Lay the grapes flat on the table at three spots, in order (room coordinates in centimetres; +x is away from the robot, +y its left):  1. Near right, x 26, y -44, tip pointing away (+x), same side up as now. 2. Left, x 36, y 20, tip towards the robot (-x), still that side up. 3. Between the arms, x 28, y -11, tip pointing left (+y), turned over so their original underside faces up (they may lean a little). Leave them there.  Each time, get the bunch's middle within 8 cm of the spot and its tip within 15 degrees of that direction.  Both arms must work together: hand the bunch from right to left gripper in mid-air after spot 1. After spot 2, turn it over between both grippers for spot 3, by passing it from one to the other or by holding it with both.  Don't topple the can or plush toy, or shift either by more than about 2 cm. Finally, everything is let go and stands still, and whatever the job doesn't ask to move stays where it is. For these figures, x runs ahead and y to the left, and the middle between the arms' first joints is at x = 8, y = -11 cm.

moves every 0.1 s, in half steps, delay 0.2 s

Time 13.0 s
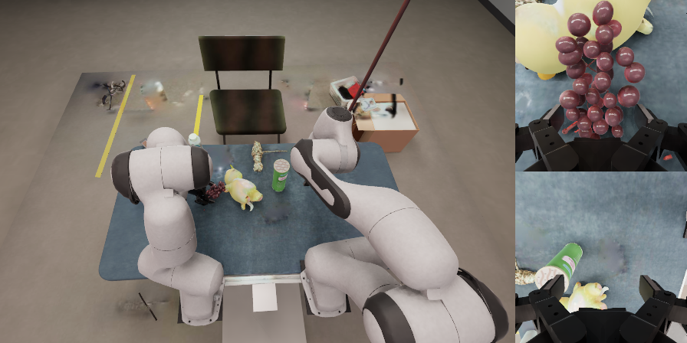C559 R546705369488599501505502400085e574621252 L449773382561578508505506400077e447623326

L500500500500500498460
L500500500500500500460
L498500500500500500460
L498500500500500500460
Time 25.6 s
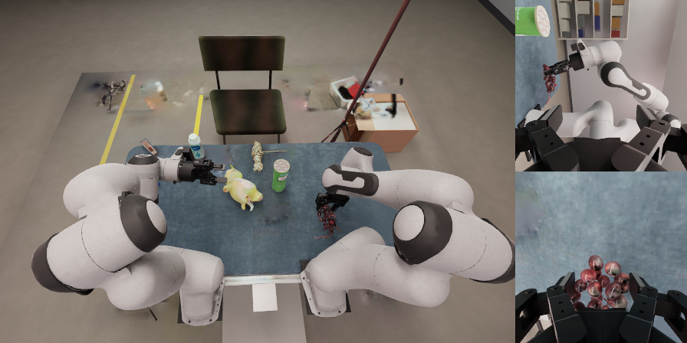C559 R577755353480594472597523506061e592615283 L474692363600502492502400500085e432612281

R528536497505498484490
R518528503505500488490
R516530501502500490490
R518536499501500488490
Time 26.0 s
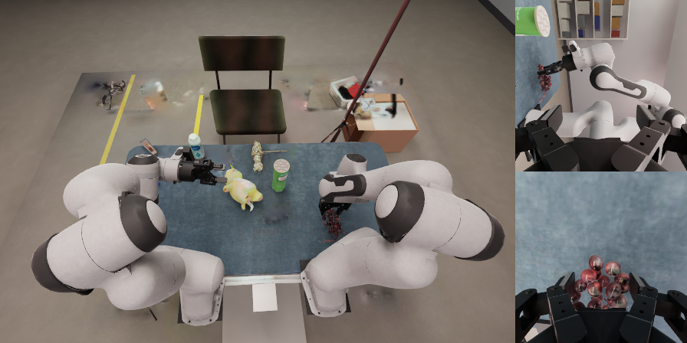C559 R584764351493596473599509507061e586613293 L474692363600502492502400500085e432612281

R512528503502500490490
R508518504504500494490
R506512502
R504512504
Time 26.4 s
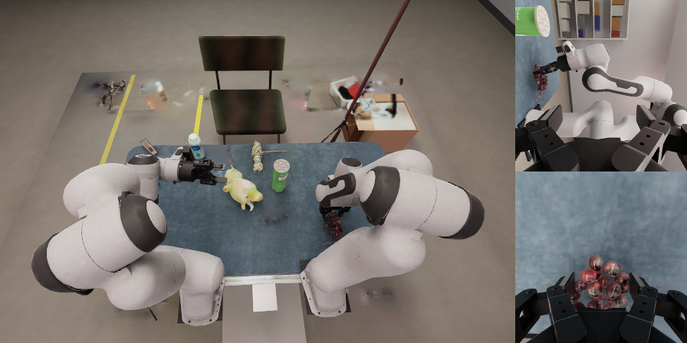C559 R587770351500596473600502507061e580613302 L474692363600502492502400500085e432612281

R502512506500500498490
R502514504
R500514504
R500514506504500498490
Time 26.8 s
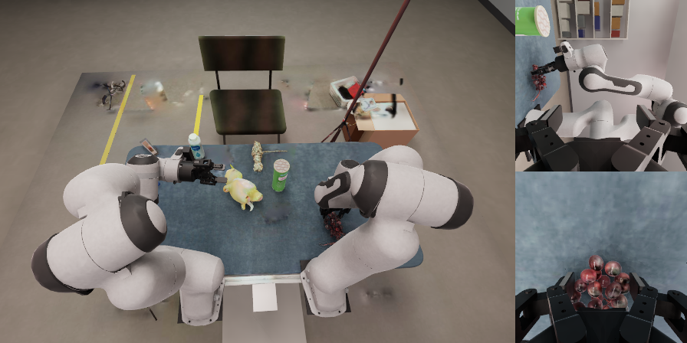C559 R588773350501596473600500506061e577614307 L474692363600502492502400500085e432612281

R502510504
R498504504
R498498504
R498498506
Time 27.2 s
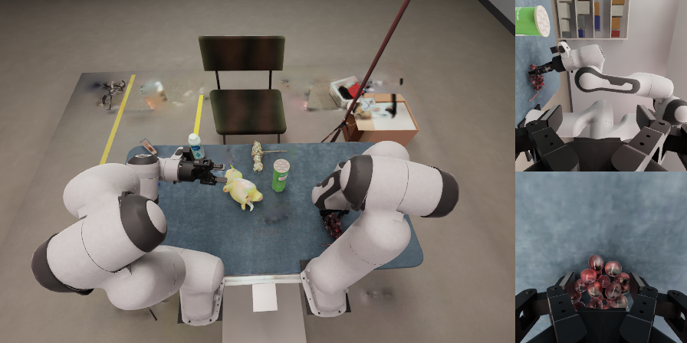C559 R589775350503597474600499507061e574614311 L474692363600502492502400500085e432612281

R498498504
R498498504
R498498504
hold
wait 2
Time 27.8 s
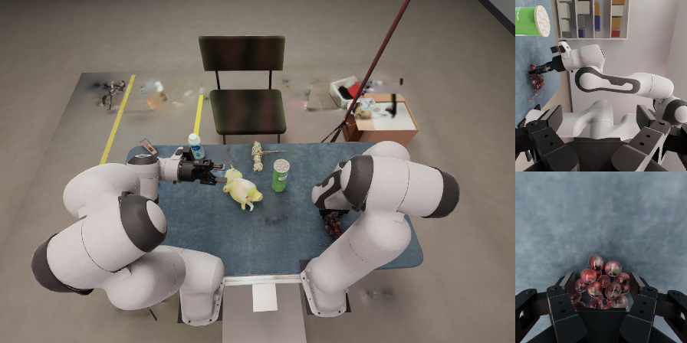C559 R588775351503597475600499506061e574614311 L474692363600502492502400500085e432612281

R500500500500500500524
R500500500500500500524
R500500500500500500524
R500500500500500500518
R500500500500500500509
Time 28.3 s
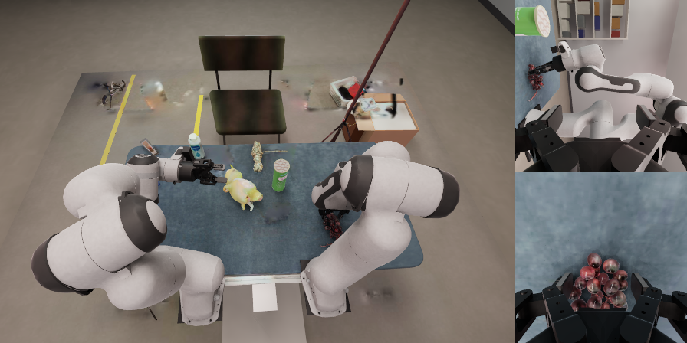C559 R588775351503597475600499506071e574614311 L474692363600502492502400500085e432612281

hold
hold
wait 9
R498502500498496502460
R496506500496492502460
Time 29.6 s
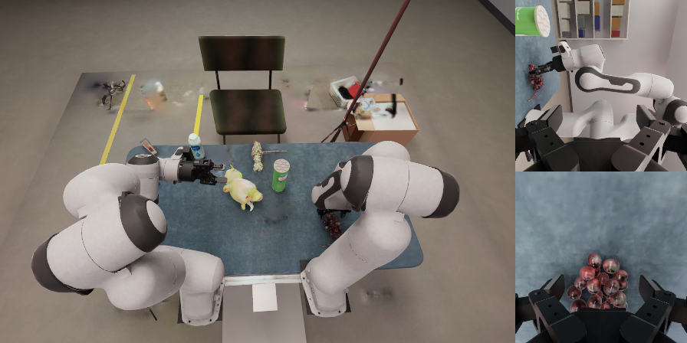C559 R588775351503597475600499507085e573614311 L474692363600502492502400500085e432612281

R498506500496494500460
R500504500498496500460
R500500500500500500460
R500500498500500500460
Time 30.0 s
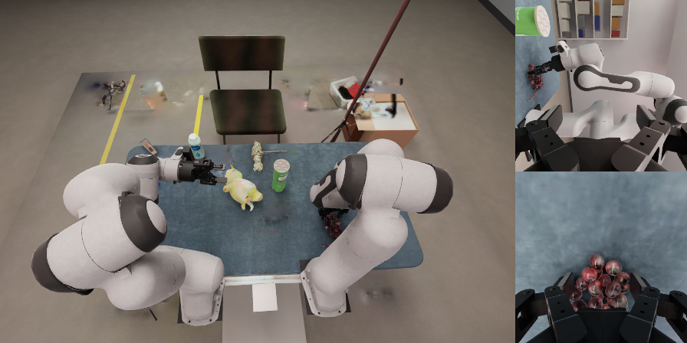C559 R588776351503596473599500510062e572615313 L474692363600502492502400500085e432612281

R500500498500500500460
R500500498500498500460
R498486500500502500490 L502504500504504504500
R496472500500506500490 L506506498510506506500
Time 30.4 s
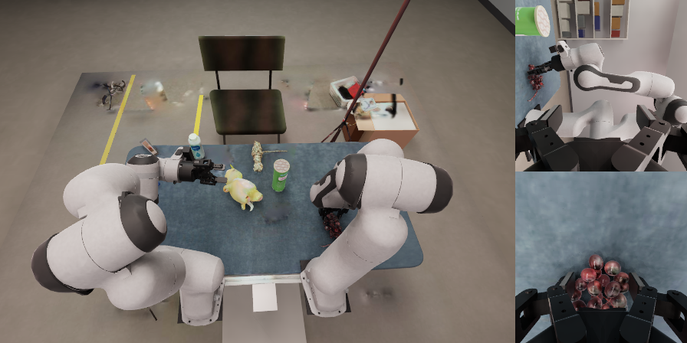C559 R588776351503596473599500510060e573615312 L474692363600502492502400500085e432612281

R488452499500512502490 L510508494517512513500
R486446499500518502490 L512510493521514515500
R476446501498526500490 L514510493523518517500
R466448502498530498490 L514512493525518519500
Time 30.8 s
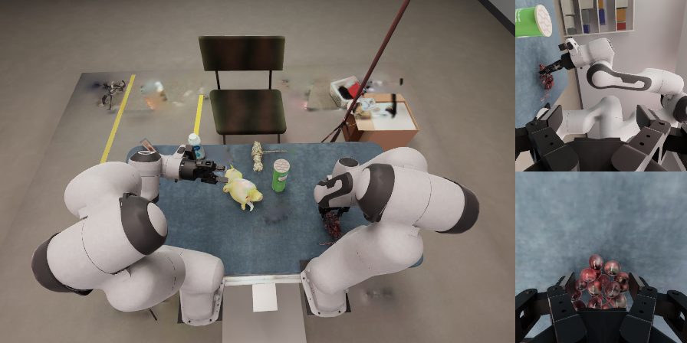C559 R586769351501596473600500503060e581613302 L476693362599509487508401490085e432612280

R456452506498530498490 L514514495525518519500
R452456506500532498490 L514512495525516519500
R450462502498532500490 L514516493525518519500
R446464502498532500490 L514516493525518519500
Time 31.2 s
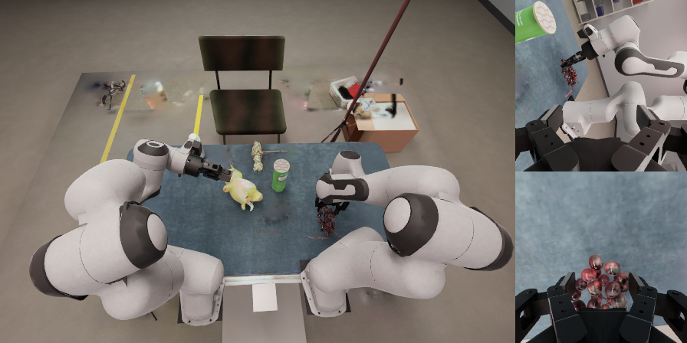C559 R579759352495596473598500480060e590614286 L479695361594525478518406470085e432613277

R446464504500532500490 L514514493525518517500
R446466506500532500490 L512514495525518519500
R442468503500532500490 L514514493525518519500
R442470505498532500490 L514514495525518519500
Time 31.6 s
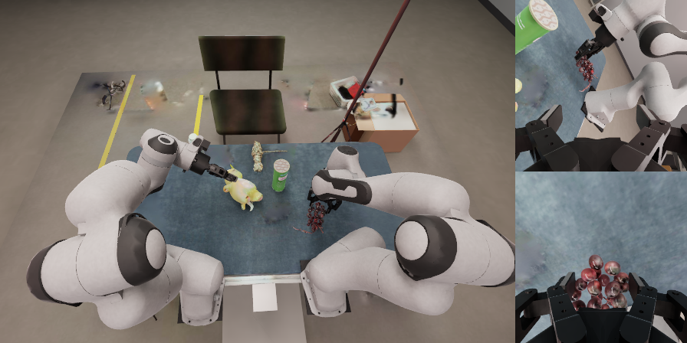C559 R568751353488596475590500457060e593616278 L482698359586543473525417450085e433613272

R442468505498532498490 L512518493525518519500
R442470503498532500490 L512518495527518519500
R442470505500532500490 L512516495525518517500
R440472503500532500490 L512516495525516517500
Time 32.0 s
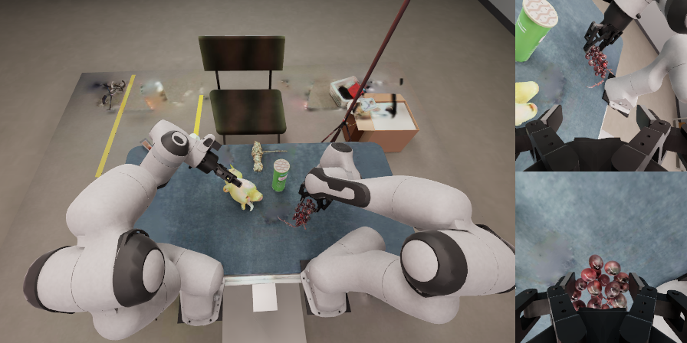C559 R556745354483596478577500436060e594617273 L485701358575560472528433432085e433614267

R440472505500532498490 L512518495525516519500
R440474505500532500490 L512518493525518519500
R440474505500534500490 L512516495525518519500
R440474505500534500490 L510518498525518519500
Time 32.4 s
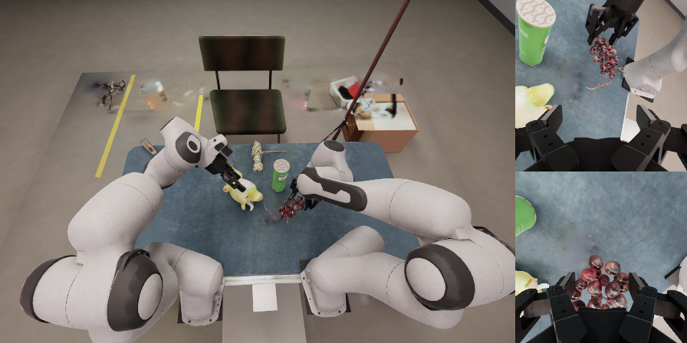C559 R543739355478596483558499419060e595618270 L488704358563574477526451417085e433615261

R438474505500532498490 L510518496525518519500
R440476505500532500490 L510520494525518517500
R442476505500530500490 L508518496525516517500
R450480504500526500490 L508516496521514515500
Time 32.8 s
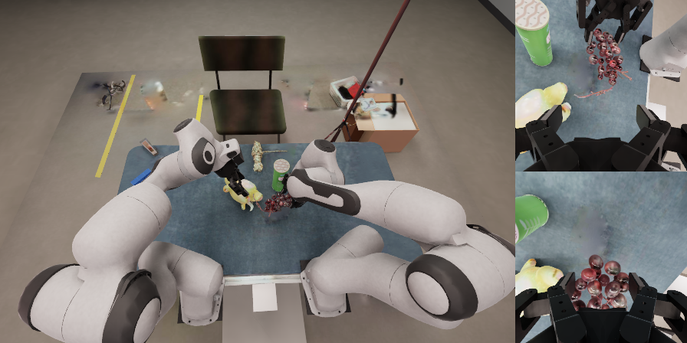C559 R531734357475596489536499407060e594618269 L490708357549586485520472406085e433617256

R462484502500520500490 L506512498516510511500
R470490503500516500490 L504510500512508509500
R474492503500514500490e480494499 L502510500512508509500
R472492503500512498490e480494501 L502508498510508508500
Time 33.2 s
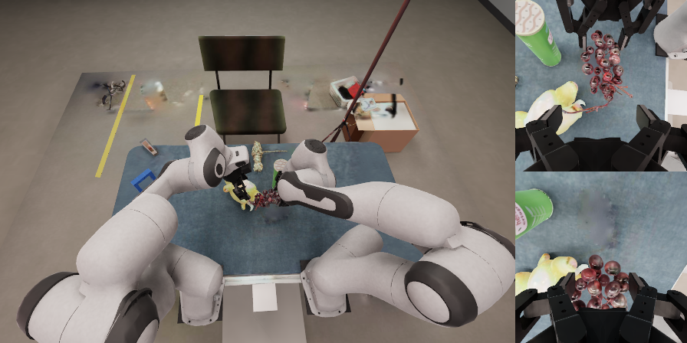C559 R522730357473596494518499402060e593618269 L492711357540592494513487402085e432619251

R480494505500510498490 L502508498508508506500
R486496505500508500490 L502506498506506506500
R486496501500506500490 L502504500506504504500
R482496499500506500490 L502504498506504504500
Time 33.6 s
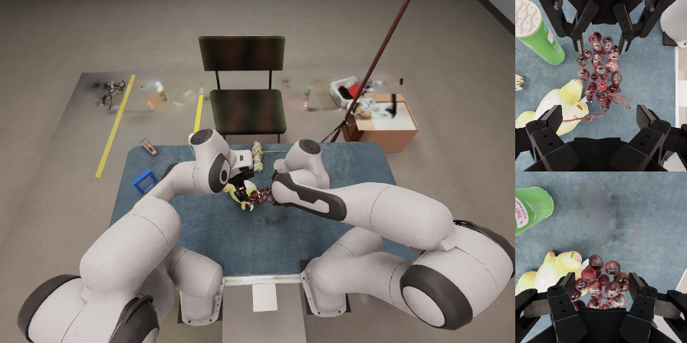C559 R518728358473596497510499400060e590617269 L492712357534594498509495401085e433620250

R482494501500508500490 L500506498506504504500
R484496503500506500490 L502506498506506504500
R490498502
R494500502 Le508500498
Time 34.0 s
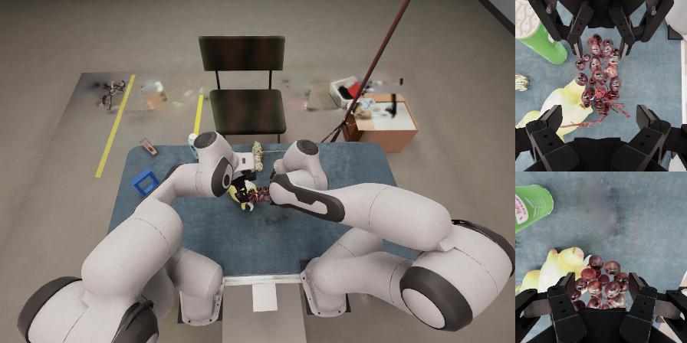C559 R515727358473596498505500400060e590617269 L492713357532595501506499400085e433620248

Le508500498
hold
hold
hold
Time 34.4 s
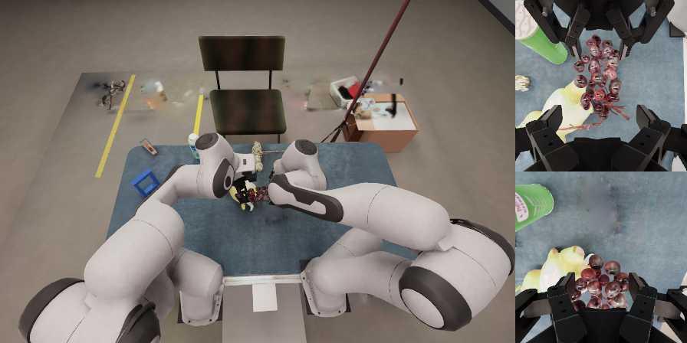C559 R514727358473596499504500400060e589617269 L492713357531595502505501400085e433620248

hold
hold
hold
hold
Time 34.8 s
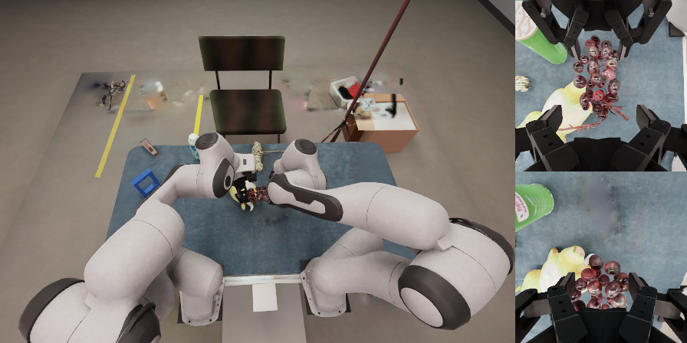C559 R514727358473596498504500400060e589616269 L493713357531595502505500400085e434620248

L504516498500498502500
L510534494
L514542497
L512536501
L508524504
L506520502
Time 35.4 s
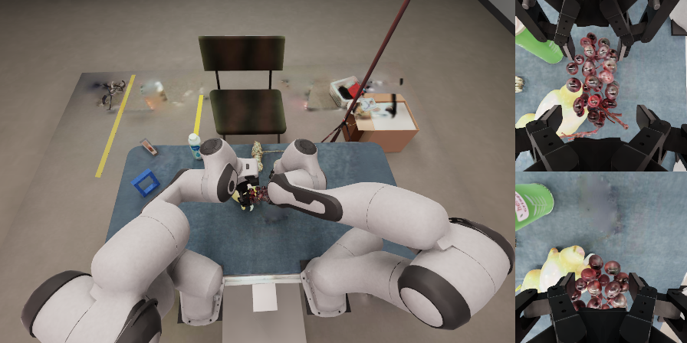C559 R514727358473596498504500400060e589616269 L494719356530595502506500400085e434619250

L504514502
L504512502
L504512502
L506516500
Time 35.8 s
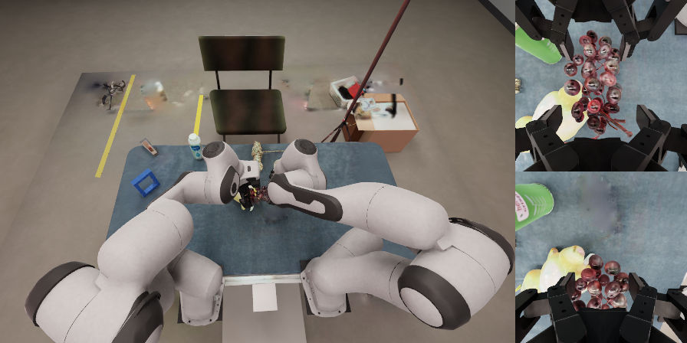C559 R514727358473596498504500400060e589616269 L495723356530595502506500400085e435618253

L506516500
L504514502
L502508502e514498501
Le512500497
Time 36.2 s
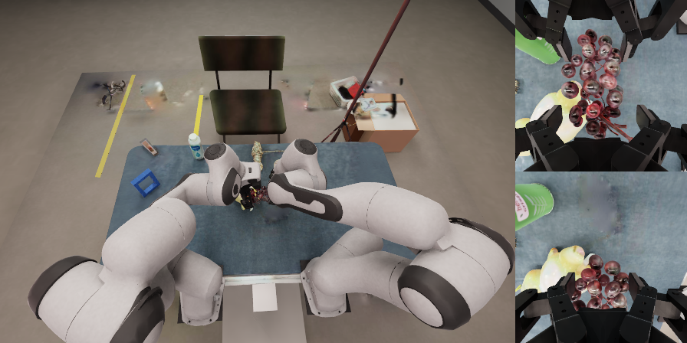C559 R514727358473596498504500400060e589616269 L496725356530595502506500400085e436617255

hold
hold
hold
L498502504502500502460
